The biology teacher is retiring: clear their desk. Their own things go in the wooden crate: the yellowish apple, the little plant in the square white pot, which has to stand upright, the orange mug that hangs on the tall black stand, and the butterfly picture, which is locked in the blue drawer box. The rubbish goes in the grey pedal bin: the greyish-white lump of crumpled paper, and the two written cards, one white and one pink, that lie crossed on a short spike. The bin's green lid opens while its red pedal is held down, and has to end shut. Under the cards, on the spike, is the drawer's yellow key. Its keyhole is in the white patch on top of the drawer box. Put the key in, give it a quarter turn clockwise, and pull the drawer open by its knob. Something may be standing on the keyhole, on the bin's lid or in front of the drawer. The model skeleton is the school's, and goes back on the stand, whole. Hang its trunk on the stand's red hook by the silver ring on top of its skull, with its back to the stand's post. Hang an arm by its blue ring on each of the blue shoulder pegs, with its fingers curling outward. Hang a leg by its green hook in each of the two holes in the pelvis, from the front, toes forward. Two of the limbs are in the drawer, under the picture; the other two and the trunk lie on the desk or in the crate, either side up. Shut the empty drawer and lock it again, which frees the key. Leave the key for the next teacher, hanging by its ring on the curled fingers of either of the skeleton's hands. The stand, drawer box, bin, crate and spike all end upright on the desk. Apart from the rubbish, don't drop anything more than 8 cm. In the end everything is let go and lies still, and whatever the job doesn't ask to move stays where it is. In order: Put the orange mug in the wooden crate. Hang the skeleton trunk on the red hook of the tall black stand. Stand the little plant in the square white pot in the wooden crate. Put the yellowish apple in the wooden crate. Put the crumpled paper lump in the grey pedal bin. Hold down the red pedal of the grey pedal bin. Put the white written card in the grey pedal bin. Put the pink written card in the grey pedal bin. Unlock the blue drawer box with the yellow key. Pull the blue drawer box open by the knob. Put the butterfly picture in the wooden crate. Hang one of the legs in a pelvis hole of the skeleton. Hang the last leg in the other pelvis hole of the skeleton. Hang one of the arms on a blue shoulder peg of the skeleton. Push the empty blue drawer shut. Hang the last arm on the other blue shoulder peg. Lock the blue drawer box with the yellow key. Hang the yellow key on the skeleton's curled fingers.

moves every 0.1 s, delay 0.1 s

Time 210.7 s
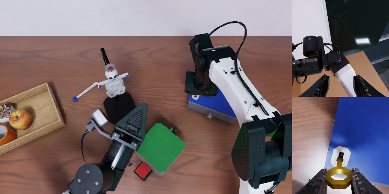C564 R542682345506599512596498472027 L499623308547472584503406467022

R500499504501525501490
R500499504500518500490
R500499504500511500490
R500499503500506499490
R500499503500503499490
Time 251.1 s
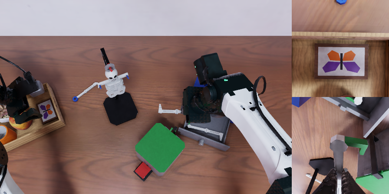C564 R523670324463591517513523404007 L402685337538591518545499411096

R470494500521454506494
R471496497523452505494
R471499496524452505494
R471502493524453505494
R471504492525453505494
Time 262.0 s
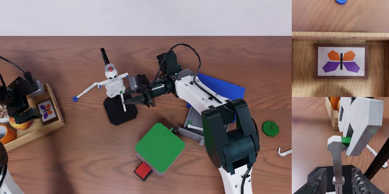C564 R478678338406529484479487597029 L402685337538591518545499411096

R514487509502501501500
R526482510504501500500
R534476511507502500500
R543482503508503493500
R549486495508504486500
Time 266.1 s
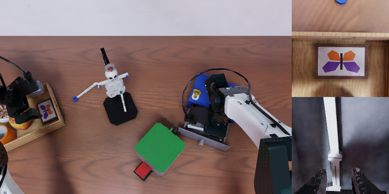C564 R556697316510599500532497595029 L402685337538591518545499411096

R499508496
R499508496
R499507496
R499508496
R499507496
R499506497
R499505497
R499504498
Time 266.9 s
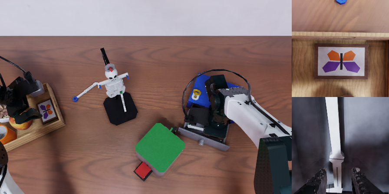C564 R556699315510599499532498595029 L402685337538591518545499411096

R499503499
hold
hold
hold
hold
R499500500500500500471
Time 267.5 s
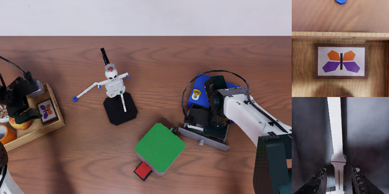C564 R556699315510599498532499595019 L402685337538591518545499411096

R499500500500500500471
R500500500500500500492
R500500500500500500493
R499500500500499500493
R499500500500499500493
R500487506502500500493
R500475512504500500493
R499467513505500500493
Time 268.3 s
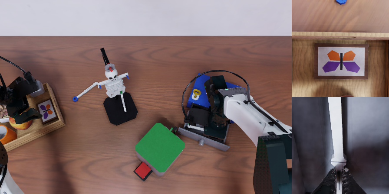C564 R556698314510599496532500595008 L402685337538591518545499411096

R498462515506500500493
R500466506504500500493
R501470502504500500493
R501475503505500500493
R500479507506500500493
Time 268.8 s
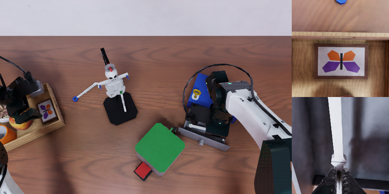C564 R556693313511599493532503595008 L402685337538591518545499411096

R499482509506500500493
R500482509506500500493
R500482509506500500493
R500482509506500500493
R500485508505500500493
R500490505503500500493
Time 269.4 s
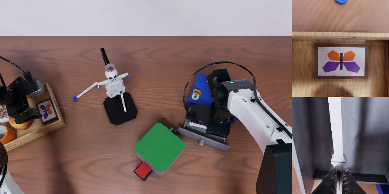C564 R556688315510599498533499595008 L402685337538591518545499411096

R501497502
hold
hold
R495484502505497507493 L516492492504503496496
R489467504509494514493 L532484485507506492500
R477452503512488524493 L551474476513510485488
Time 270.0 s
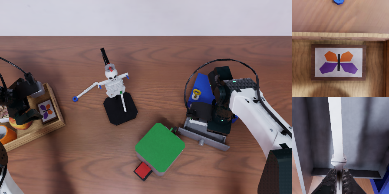C564 R555684315506600502532496595008 L405687333542589516544495410093

R467447502512482532493 L561460477520513482490
R454452496511476538493 L573455474525516478485
R445456491510473542493 L580455472526518475489
R432465489510471545493 L583456469527519472485
R423470491512471547493 L583455469528519471490
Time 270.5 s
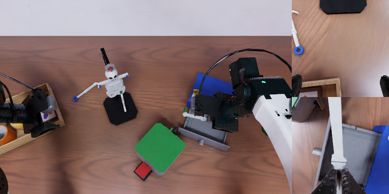C564 R541665314463592512512492599008 L431675320567570525530506405068

R416481490512472549493 L582455467528519471485
R411491484510472549493 L581453466528518470489
R415497480508473547493 L575453465527516470485
R422497478505476545493 L571454464525514469490
R438495481502480538493 L554462472516510474492
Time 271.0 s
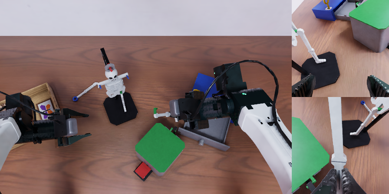C564 R507657317414549513490457590008 L463661309591531527512542410043

R451496482496483532493 L539471474501507478500
R472500483491488520493 L527482480491505483500
R487509481485492511493 L524489481488505487500
R495514485487495505493 L524490484489505489500
R497516488489496503493 L523489487490504490500
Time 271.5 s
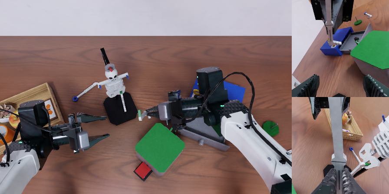C564 R498653315404529504490453588008 L474653306597512523513554417041

R497517490491497502493 L523490489487504492494
R498517491492497501493 L522494491484503493495
R498514493493498500493 L522494496489502495500
R499507495496498500493 L521497500490500496500
R499504497 L519501505491498498500
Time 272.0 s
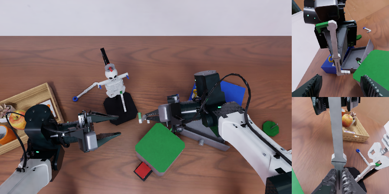C564 R498657313404528500488460591008 L483648304599505515510553416036

R500502498 L517503509492496500500
L511503508494496500500
L506499508498496500500
L503497507499496500500
L503496505
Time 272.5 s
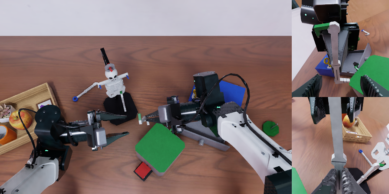C564 R497657312404528499488461591008 L486650305598506517512546412036

L503496504
L503496504
L502495503
L501496502
L500497501
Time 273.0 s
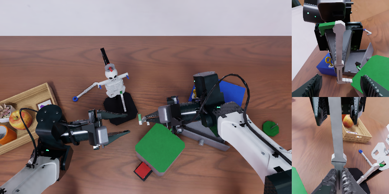C564 R498657312404528499487460591008 L487649306598507519514545412036

L500497500
L500497499
L500498499
L500498499
L500498499
L500498499
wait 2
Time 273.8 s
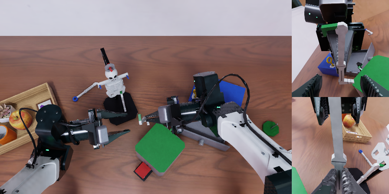C564 R498657312404528499487460591008 L487649306598506519514546412036

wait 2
L505506497498501500500
L511512495496501499500
L515508499497501498500
L515508505495499498500
L513511507493498499500
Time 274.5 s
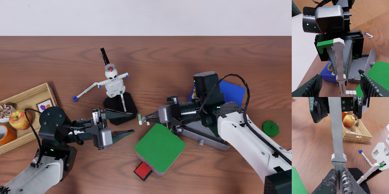C564 R498657312404528499487460591008 L492647305599503516512551415036

L513509508494497499500
L511509509495497500500
L510508509495497500500
L507509508496497501500
L506509508496497501500
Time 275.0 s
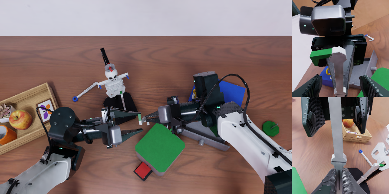C564 R498657312404528499487460591008 L497646307599502517513549414036

L503510507496498501500
L501511506496498501500
L500512505496498501500
L500511504496499501500
L500511504496499501500
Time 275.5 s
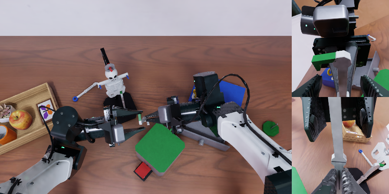C564 R498657312404528499487460591008 L497646307598502518514549414036

L500510503496499501500
L500508502497499501500
L500505501
L500504501
L500503500
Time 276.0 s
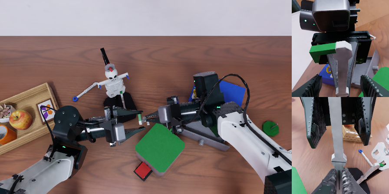C564 R498657312404528499487460591008 L497649308598504518515547413036

hold
hold
hold
L500500500500500500465
L500500500500500500465
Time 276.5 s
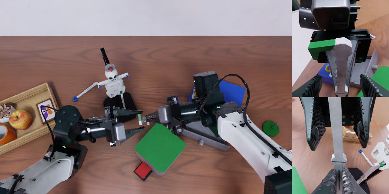C564 R498657312404528499487460591008 L497649308598504518515546413013

L500500500500500500488
L500500500500500500495
L500500500500500500495
L500500500500500500495
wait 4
R500500501500500500518
R500500500500500500518
R500499500501500500513
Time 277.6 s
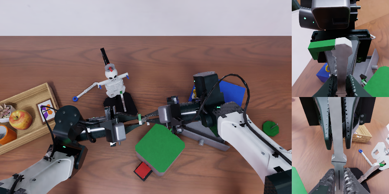C564 R498657312404528499487460591024 L497649308598504519515546413007

R500500501
R500500501
hold
R511493508502502501500
R522486516504504501500
R529483516505503501500
R530481513507501502500
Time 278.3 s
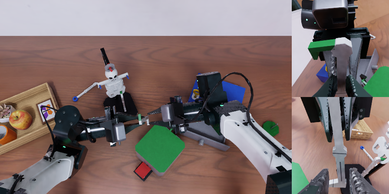C564 R503656314405530501490465593024 L497649308598504519515546413007

R522488502507497503500
R515494495507495503500
R508497497508496503500 L489514509495495501494
R504496503509497503500 L477529519490491503494
R503495505506499503500 L466543528484486505494
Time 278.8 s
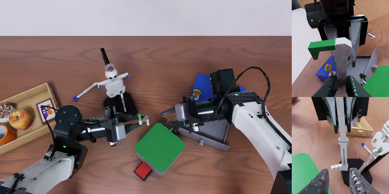C564 R508655311405530498487463592024 L496652310598506521516543411007

R503495506504499503500 L459549532481482506494
R503495506503500503500 L459548533484482506494
R502495507503500503500 L460545534486483506494
R502496505 L465534533490487505494
R501497503 L471521532495490504494
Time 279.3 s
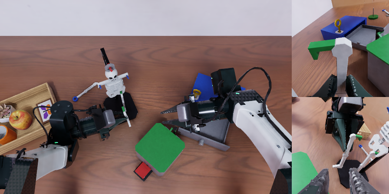C564 R509654312404528499487460591024 L479675323589524539536516408007

R500499502 L480508525500495503494
L486503518501498502494
L491499511
L494497507503500500494
L495497503
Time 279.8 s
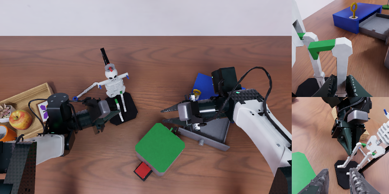C564 R509654313404527499487460591024 L476677328587526541538515409007

L495497502
L495497502
L495497502
L497497502
L499497501
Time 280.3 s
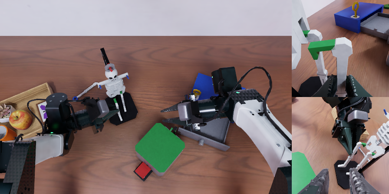C564 R509654313404527499487459591024 L475677329587526542539515409007

L500497500
hold
hold
hold
hold
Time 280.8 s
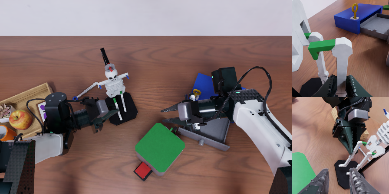C564 R509654313404527499488460591024 L475676329588525541538516409007

hold
L499499503
L498499506
L497500507501500501494
L497502506
L498504503
L499504502
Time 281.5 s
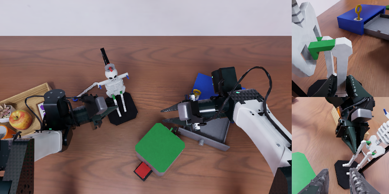C564 R509654313404527499488460591024 L474675332587525542538519410007

L500504500
L500504499
L500504499
L500504499
L500503499
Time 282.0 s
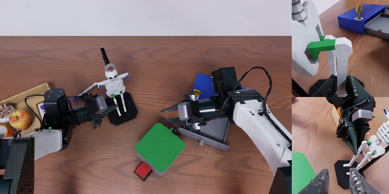C564 R509654313404527499488460591024 L474676332587525542538518409007

hold
hold
hold
L499500501
L499500503
L498500504
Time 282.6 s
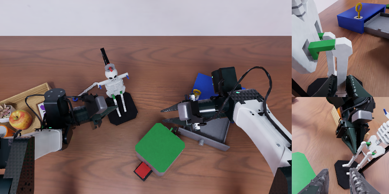C564 R509654313404527499488460591024 L474676332587526541538517409007

L498500504
L498500504
L498499504
L498499505
L498500505
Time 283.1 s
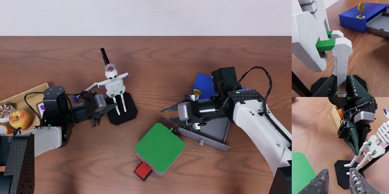C564 R509654313404527499488460591024 L473676334587526542538517409007

L498501504
L498502503
L499502502
L499503501
L500504500
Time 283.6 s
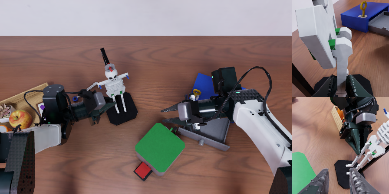C564 R509654313404528499488460591024 L472677336587526541538517409007

L501504500
L501503500
L501502500
hold
hold
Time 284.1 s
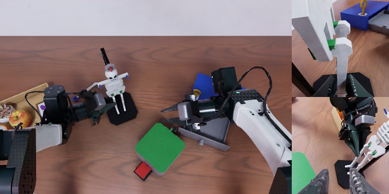C564 R509654313404528499488460591024 L472678336587526541538517409007

hold
hold
hold
L501501498
L501501498
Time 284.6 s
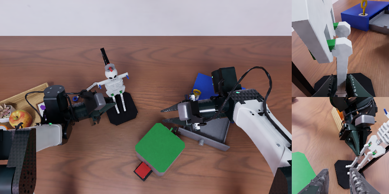C564 R509654313404528499488460591025 L472678336587525542538518409007

L501501498
L501502498
L501502498
L501502498
L500502498
L500502498
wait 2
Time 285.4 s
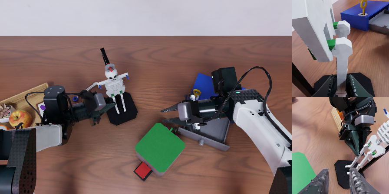C564 R509654313404528499488460591025 L472678336587525542538518409007

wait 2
L500500500499500501524
L500500500499500501524
L500499501500500501517
L500497502
L500497502
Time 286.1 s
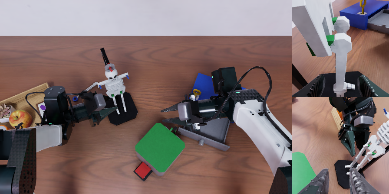C564 R509654313404528499488460591025 L472679335587526541538516409031

L499497502
L492489502503499500500
L485481502505498500500
L478478500505498501500
L474478497505500502500
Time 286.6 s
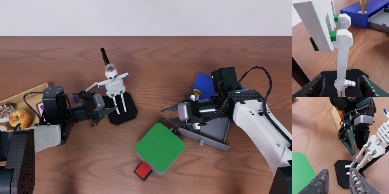C564 R509654313404528499488460591025 L469678335586528543540515410031

L477484498503500504500
L479486503503500507500
L482484508504500508500
L481483512505499510500
L480488516502497513500
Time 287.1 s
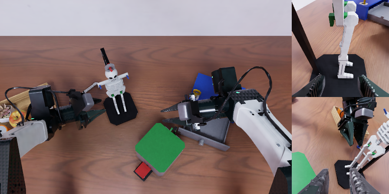C564 R509654313404528499488460591025 L460678333583540540541506409031

L478493519499495516500
L479498521497495518500
L480503522495495519500
L473507527489492526500
L467513532482489532500
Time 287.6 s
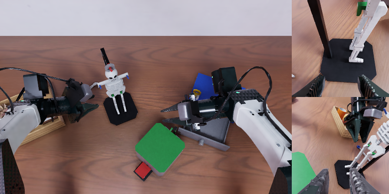C564 R509654313404528499488460591025 L454678337571560537545502411031

L461516536479486537496
L459517537478485540500
L457518534477484539500
L455518532478483538500
L460514524483485533500
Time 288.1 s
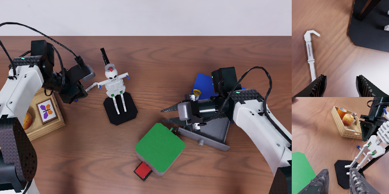C564 R509654313404528499488460591025 L439682349527595514559495419027

L466510518487487527500
L477508510492490518500
L486510508496493512500
L493516504497495507500
L498521505498496504500
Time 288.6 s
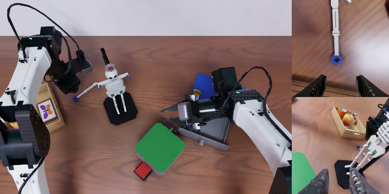C564 R509654313404528499488460591025 L432684351507600505565499424027

L500522506500497502500
L500523507500497501500
L501520502498497501500
L501517500498498501500
L501514499498498501500
